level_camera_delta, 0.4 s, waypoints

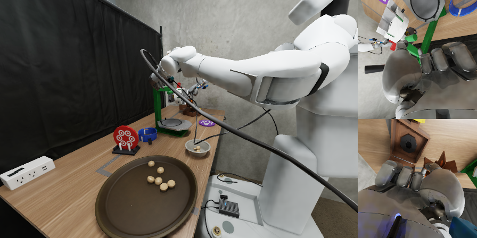R 110 240 1212, -22 94 -28, 59 -10 -80, 1, tips -13 -152 237, -13 -160 237, -3 -140 142, 17 -141 135, 35 -148 125. L -70 77 762, 28 77 57, -92 5 38, 39, tips -62 141 224, -61 190 226, -30 149 127, -9 151 124, 10 157 116. Camera 407, 0 34 94, 100 1 0

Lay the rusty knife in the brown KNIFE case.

R564512571513491512499t500501501i500499500 L500500500500500500502t500500500i500500500
